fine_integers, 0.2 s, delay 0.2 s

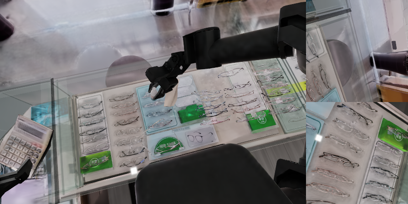R 409 -21 57, -20 54 -82, 94 34 0, 31. L 256 434 227, 75 -34 -58, -39 -92 4, 107. Camera 162 43 732, 30 -7 -95, -23 -97 0
40926,-2061,5700,-14921,-21283,-4686,3076,25641,43406,22692,25675,-4933,13187,10660

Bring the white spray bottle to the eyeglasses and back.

40925,-2063,6929,-14897,-21289,-4687,1600,25641,43407,22692,25675,-4933,13187,10660
